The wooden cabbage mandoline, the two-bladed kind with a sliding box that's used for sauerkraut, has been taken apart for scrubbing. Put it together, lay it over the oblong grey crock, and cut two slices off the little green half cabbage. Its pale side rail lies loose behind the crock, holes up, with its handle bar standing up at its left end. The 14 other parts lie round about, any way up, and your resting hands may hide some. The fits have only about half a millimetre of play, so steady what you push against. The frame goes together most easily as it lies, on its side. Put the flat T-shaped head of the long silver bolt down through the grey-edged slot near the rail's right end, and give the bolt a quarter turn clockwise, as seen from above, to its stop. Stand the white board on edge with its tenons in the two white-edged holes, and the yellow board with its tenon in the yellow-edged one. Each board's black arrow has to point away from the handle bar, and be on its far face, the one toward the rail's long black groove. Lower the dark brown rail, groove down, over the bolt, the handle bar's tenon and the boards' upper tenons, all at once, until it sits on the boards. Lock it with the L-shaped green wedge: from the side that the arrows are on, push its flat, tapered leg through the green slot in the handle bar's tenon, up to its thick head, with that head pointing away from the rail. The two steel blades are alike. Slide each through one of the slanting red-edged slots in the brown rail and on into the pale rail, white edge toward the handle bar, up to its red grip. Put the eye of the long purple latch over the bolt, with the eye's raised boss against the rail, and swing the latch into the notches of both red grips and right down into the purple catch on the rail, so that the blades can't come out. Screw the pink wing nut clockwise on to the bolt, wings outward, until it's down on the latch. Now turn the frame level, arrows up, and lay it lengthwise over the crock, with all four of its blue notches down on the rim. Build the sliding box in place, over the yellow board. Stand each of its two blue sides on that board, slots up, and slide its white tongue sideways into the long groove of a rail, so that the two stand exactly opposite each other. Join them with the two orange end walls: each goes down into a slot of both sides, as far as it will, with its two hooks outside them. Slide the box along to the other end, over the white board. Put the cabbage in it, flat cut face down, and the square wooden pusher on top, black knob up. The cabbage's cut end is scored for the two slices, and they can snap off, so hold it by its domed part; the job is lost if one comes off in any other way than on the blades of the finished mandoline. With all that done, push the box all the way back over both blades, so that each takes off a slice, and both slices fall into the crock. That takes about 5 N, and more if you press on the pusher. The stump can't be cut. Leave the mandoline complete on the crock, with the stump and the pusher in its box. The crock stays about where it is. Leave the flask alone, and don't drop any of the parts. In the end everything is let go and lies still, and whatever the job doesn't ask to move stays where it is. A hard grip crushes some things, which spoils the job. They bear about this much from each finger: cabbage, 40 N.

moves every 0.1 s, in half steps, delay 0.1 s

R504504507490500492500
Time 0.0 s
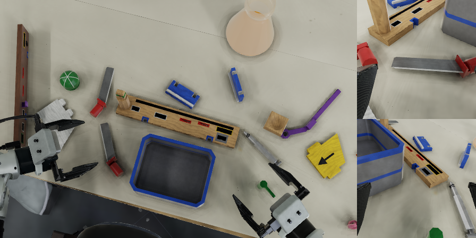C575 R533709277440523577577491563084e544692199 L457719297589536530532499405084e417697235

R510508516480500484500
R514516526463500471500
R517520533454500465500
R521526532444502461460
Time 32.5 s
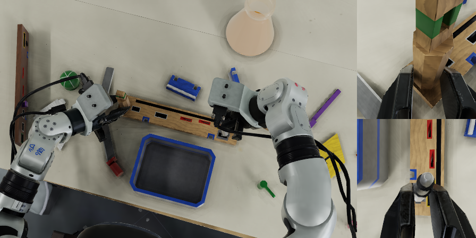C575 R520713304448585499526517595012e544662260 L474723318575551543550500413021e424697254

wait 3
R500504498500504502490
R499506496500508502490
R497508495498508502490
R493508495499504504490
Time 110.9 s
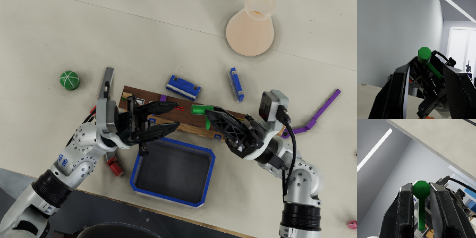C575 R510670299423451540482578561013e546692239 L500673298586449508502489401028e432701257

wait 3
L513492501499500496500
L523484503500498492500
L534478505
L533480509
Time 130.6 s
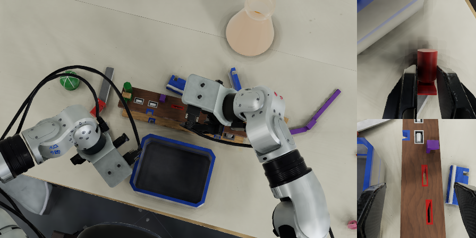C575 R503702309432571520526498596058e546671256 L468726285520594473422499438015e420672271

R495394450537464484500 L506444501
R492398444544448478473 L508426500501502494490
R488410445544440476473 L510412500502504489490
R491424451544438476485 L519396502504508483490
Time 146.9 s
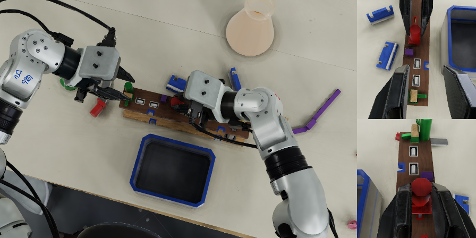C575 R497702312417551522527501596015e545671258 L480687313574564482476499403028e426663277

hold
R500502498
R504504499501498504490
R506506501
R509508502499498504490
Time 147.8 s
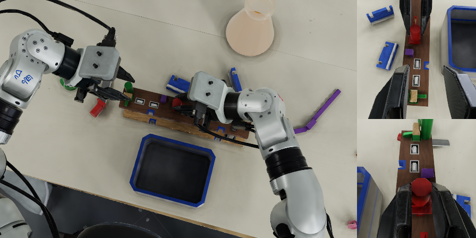C575 R498703312415549521525502597015e544672258 L480687313574564482476499403028e426662277

R500502500500500500514 L492506500498486502500
R500504500500500500514 L481510498499474504500
R510496498500500500511 L470526494497456507500
R518486496 L467538489497448507500
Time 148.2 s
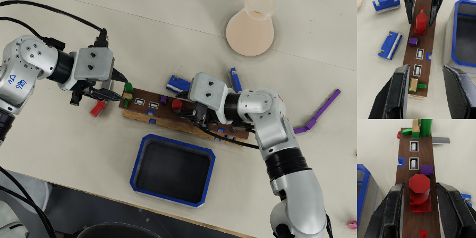C575 R498704312415549521525502597027e545672257 L476689313574567490489498401028e422662274

R531476493 L461546490496440509500
R539470492 L465548489498440509500
R527476494 L465550489497438507500
R510484498 L463554490497438507500
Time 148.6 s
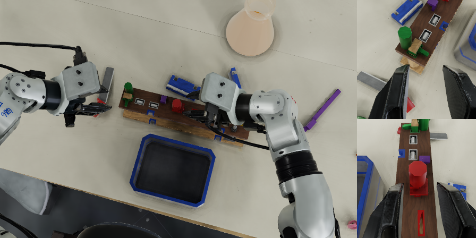C575 R504702311416550521525502597028e547671256 L467699312568572516527495404028e413661265

R500490500 L464554494497438507500
R502490502 L460556496498436509500
R502490502 L461558498498438509500
R502490502 L463558500498442509500
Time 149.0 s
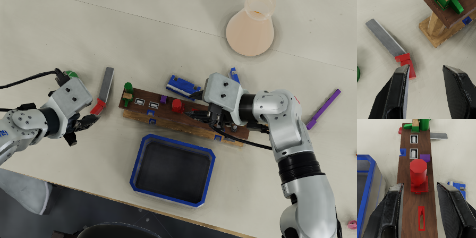C575 R504701310416550520525502597028e547671256 L459711310552577538562496422028e409661259

R500492502 L474546504499456506500
R500494502 L486540501498470502500
R500496502 L494524499498486502500e500526500
L498512498498494500500e500518498
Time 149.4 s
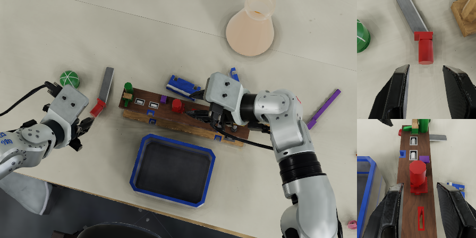C575 R504700310415549521525502597028e548670256 L455719311538579548580498440028e409664258

L497502503
L497496505
hold
hold
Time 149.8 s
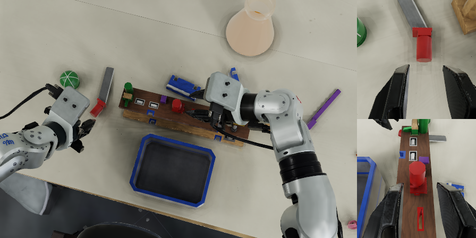C575 R504700310415549521525502597028e548670256 L455720310538579548581498441028e409666258

hold
L504512507
L509522512502502502500
L509526514
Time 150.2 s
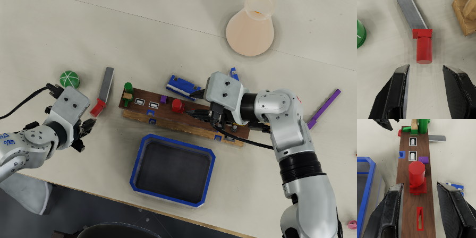C575 R505700310415549521525502597028e548670256 L456720311538579549580498441028e409667259

L505526513
L504520511
L503514505
L503512503
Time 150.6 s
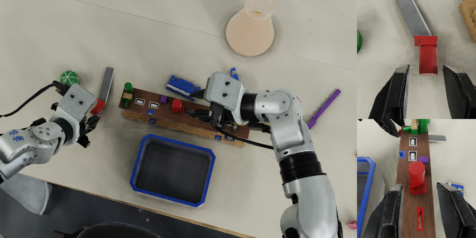C575 R505700310415549521525502597028e548670256 L457724314537579549581499441028e411671261

L505512505
L507512505
L505512505
L507512505
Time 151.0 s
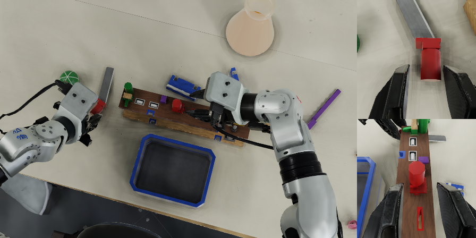C575 R505700310415549521525502597028e548670256 L457726315537579549581499441028e412673262

L504508501498502500471
L502504500498502500471
L502502498498502500485
L502502498498502500485
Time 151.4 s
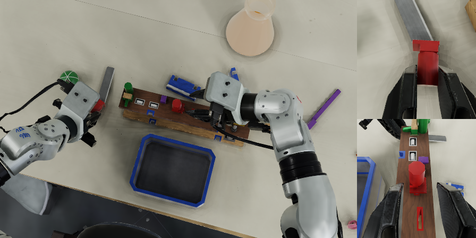C575 R505700310415549521525502597028e548670256 L458727316537579549581499441016e412674262

L502502498500502500485
L503502497
L503502497
L501502496
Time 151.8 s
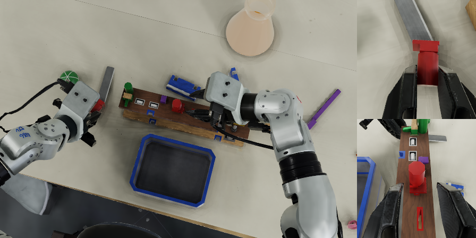C575 R505700310415549521525502597028e548670256 L458727316537579549580499441016e412674262

L501502496
L502500498
hold
hold
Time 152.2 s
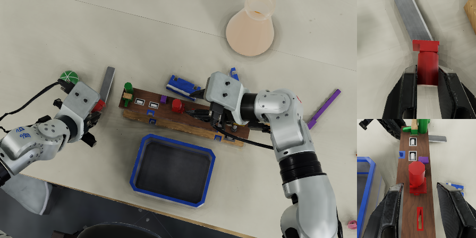C575 R505700310415549521525502597028e548670255 L458727316537579549580499440016e412673262

R523498491502506508500 L500488498
R543496482501512516500 L500476498
R569490469505518525500 L502450500504498501490
R582482464510522528500 L507424505513496501490
R587476459514522526500 L525390511521504502490
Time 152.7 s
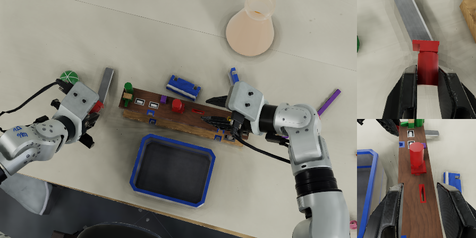C575 R514700307413541529534504594028e553672249 L457723314536580549580501440016e412671262

R581470458515520521500 L542370513525512501490
R564474464513516514500 L553372517526520498490
R547482471512512510500 L553386517522524497490
R523490485508506507500 L563388519524534497490
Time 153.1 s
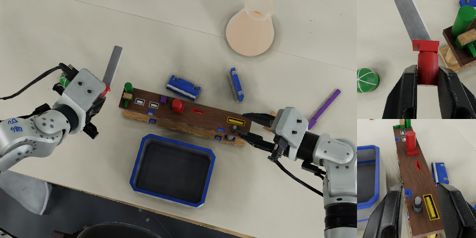C575 R528697300414529542545502589028e559672237 L465702317540572557574511434016e412664265

R513496493 L578382518525544495490
R505500497 L583382515528550498490e543486546
R507504496 L584384508529554500490e547478545
R505504497 L584392498529558502490
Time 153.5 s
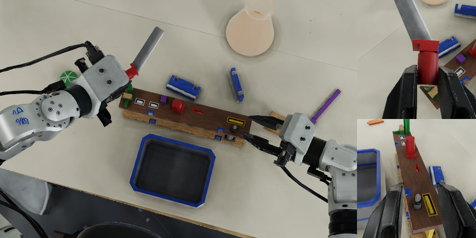C575 R529695299414525544546500589028e560672235 L481682318559562551551520416016e418660271

R505504497 L580400491530562506490
R505504497 L577420479528564508490
R502502498 L574430474531564510490
L565446468532564514490
